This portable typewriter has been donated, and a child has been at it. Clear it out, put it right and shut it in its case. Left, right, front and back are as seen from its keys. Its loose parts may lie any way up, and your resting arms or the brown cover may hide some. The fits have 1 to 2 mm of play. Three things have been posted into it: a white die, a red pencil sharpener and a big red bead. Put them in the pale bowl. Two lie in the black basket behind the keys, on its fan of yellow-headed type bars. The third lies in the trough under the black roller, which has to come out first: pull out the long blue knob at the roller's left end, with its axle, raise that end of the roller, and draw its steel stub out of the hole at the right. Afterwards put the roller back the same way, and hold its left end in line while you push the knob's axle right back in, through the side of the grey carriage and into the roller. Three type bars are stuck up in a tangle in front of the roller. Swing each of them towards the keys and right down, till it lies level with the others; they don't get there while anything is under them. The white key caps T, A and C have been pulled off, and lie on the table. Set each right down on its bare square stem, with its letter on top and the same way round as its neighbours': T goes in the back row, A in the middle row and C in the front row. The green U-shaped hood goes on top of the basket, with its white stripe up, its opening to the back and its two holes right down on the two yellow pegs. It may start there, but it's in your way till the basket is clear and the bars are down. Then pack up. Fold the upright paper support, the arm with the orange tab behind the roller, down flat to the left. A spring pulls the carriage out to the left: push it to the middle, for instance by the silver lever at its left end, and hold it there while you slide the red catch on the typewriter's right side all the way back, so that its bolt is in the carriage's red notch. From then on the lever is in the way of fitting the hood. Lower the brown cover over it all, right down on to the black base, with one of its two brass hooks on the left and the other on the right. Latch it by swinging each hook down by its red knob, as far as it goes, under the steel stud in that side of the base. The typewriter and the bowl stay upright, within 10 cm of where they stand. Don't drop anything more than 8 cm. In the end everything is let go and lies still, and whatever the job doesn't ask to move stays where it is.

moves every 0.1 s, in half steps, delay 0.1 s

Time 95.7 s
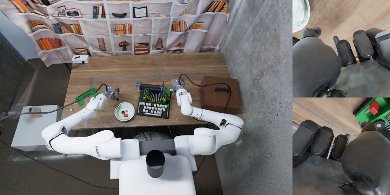C561 R549786428507598517478518404036e620737336 L433805419505600500484501599035e380714312

R558494466502504498500 L445506452502494506500e502526416
R557498464 L430506443501494508500e503522402
R555500462500504496500e530462446 L410508432499490510500e503508396
R555502462500504494495e524464449 L397508421499488512500e504500390
R551510459496504494495 L386508414497486514500e507514374
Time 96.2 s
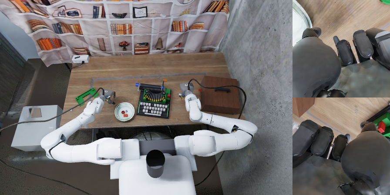C561 R564787419511598517475519405032e629727324 L427807413503600501482500598035e381719300

R553512460496504494500 L376508409497486516500e511528364
R549514457494504494500 L366508407495484518500e516534359
R528506474496502494500 L379504424495484516500e514530383
R530512472494502496500 L385506430495484514500e517522401
R545518465492504493500e503496452 L415506446497488508500
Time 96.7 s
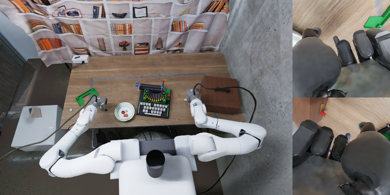C561 R573791410516598512474516405030e632719315 L407809398493600498475500597035e383724281

R555526454491506489500 L437506456498492506500
R557528452491506489500 L437508454497492508500
R554530450489506491500e503522432 L437508454497492508500
R545532451487506489500e499522452 L439510454497492508500
R535536454487506489500 L439508454497492508500
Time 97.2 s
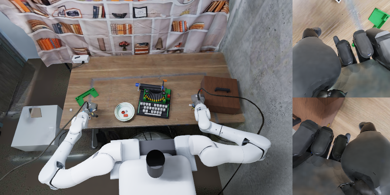C561 R586797399525597502470510405030e633720305 L393812387487599495469500595035e386725269

R527538454489504489500 L439508454497494508500
R516548449487504483500 L462504473498496506500
R503550450485502481500e495522548 L485502491
R499548454485500483500 Le504506494
R493550455485502487500 Le504508494
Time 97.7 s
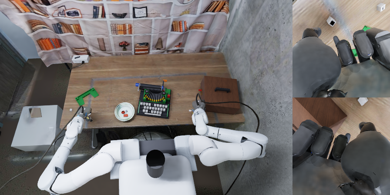C561 R590805389538592493469506405030e632724307 L385813381483598493466501594035e387724263

R490542465487502489500e478580468
R492532475491502491500e478566464
R497524482494502494500
R497518488496500496500
R495514490496500496500
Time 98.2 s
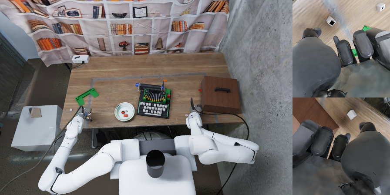C561 R588812383545588487469502405030e628738302 L385813381483598493466501594035e387725263

R497512490496500496500e484532477
R495514490496500496500e482532475
R501514490496502496500
R500508494
R498504498
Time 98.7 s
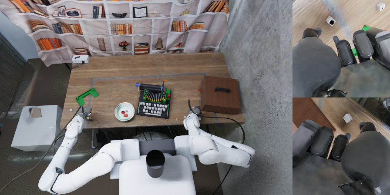C561 R587815381548586484468500405030e625743299 L385813382483598493466500594035e388725263

Re495508492
hold
hold
hold
hold
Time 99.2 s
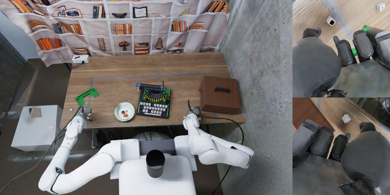C561 R587815381548586484468500405030e621747296 L385813381483598493466501594035e388726263

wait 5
R522508504495498484500 L496506502505502486500
R541514511490494469500 L492512503510504471500
R556522506486498465500e415584428 L474516504512502469500
R557518510488498465500 L470514506512500469500
R546528507490498471500 L476518504510502469500
R537532509494498478500e460530493 L478518504510502469500
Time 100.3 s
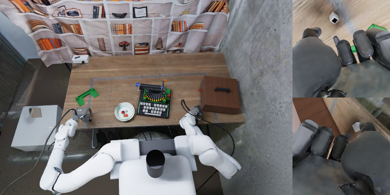C561 R598819384571568481473501404030e608760286 L384816383512599504470500595035e387729267

R516538503497500490500e457528483 L478518502510502469500
R504542496 L478520502508502468500
R504524498 L478522504508502468500
R500512498 L479522507508502468500
R496504500500498500480e465516480 L481528507506500476500
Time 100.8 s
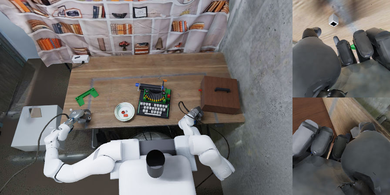C561 R601826384574564480473501404030e602764283 L382820383541591511474500597035e387736281

R496502500500498500480e458518475 L483526511505500486500
R500502496498502500495 L489520511503500490500
L491508511502498494500
L491506509
Re463512479 L496510504
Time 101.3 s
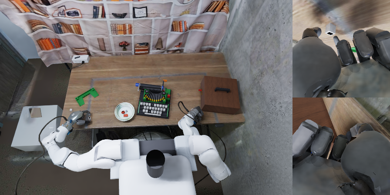C561 R601826385575563480473501404015e597766281 L380825384548587513475500597035e390744296

Re456514475 L496514502
R502502496 L496514502
R504500496 L496508504
L496502504
Re457512479 L498502502
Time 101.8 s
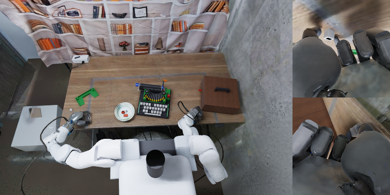C561 R600826385575563480473501404015e593768279 L380828384548587513475500597035e391746300

Re459510481 L498502500500498500476
L498500500500498500476
L498500500500500500493e498496506
Le497494510
hold
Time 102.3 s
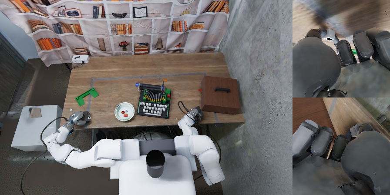C561 R600826385575563480473501404015e589769277 L380828385548587513474500597014e391746300

hold
hold
hold
hold
hold
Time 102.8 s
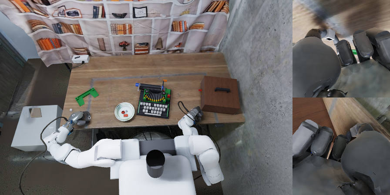C561 R600826385575563480473501404015e588769277 L380828384548587513474500597014e390745300

hold
hold
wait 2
R498476504502500504500 L504478504500500504500
R493450508501500508500 L507454509497500508500
R488442523509500519500 L531464518495506520500
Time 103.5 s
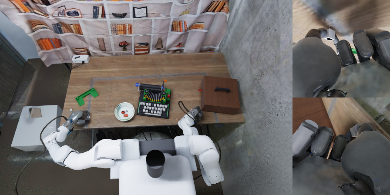C561 R599823384572566479473499404015e588769276 L379823387546588514472499596014e388742295

R482448535512500529500e478508496 L548488527492508530500
R481456537512500533500e470510500 L560494538492510534500
R483458539514502535500 L559492544492508536500
R487460541514504533500 L561490546492508536500
R483466539514504533500 L561490548492508536500e502504498
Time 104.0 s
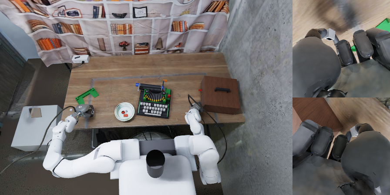C561 R592815392549586485474498403015e585770277 L388822396516599504477500597014e384731285

R481474541514502535500 L559490550494508536500e505520508
R481480539514502535500 L558484558498506534500
R485486539512502533500 L558486556498508534500
R481494539510502535500 L561492552494508534500
R481496539510502535500 L561494550494508536500e516546553
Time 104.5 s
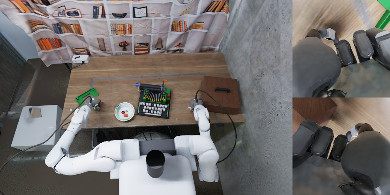C561 R583811401517598495475499403015e583772280 L399822408482598496481501598014e385735291

R481498539512502535500 L562492554496508534500e524558558
R481504537512502535500 L566494555496506532500
R482512535510504535500 L562494556498508534500
R482520535508502535500 L566494557498508534500
R480524535510502537500 L564496555496506534500
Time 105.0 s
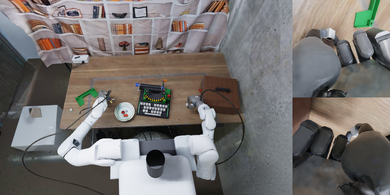C561 R576813409484599504475500403015e581773284 L410821420449586494486499599014e393747307

R482530535510502537500 L560498554496506534500
R482534533508502535500 L558500554496508534500
R484538531508502533500 L553506548494506532500
R482538529508502531500 L547512543494506530500
R493544518503502518500 L530524526497504516500
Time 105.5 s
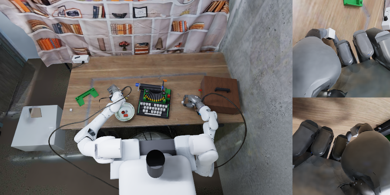C561 R569821417455588512474500403014e580775288 L422821432425566493491500600014e406756324

R499542508500500506500e513500513 L513538509
R500526504e514498505 L498528500
R496512502 L500514498
R496502502500500500516 L504504498500500500517
R498500504502500500516 L504502498500500500517
